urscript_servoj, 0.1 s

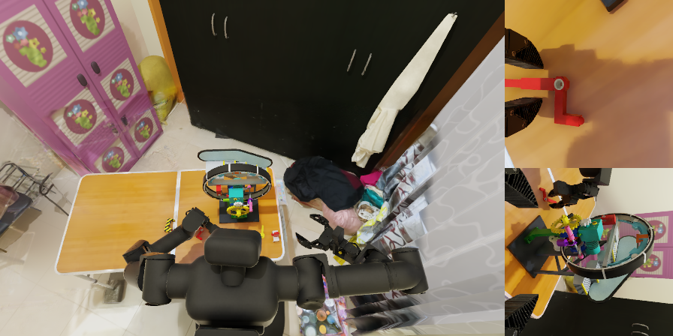R joints 11 -104 60 -113 -53 -59 5, 301 -275 328, 61 75 -26, 77 -64 0, 105. L joints -21 38 -55 -91 -64 17 -76, 386 255 19, 13 22 -97, -86 50 0, 38. Camera -142 -42 1521, 52 -1 -85, 2 -100 2
servoj([0.1920, -1.8176, 1.0427, -1.9739, -0.9210, -1.0351, 0.0917]) # right
rq_move(1) # right
servoj([-0.3722, 0.6587, -0.9612, -1.5835, -1.1253, 0.2991, -1.3184]) # left
rq_move(163) # left

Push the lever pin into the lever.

servoj([-0.3713, 0.6640, -0.9600, -1.5982, -1.1247, 0.3033, -1.3292]) # left
rq_move(161) # left
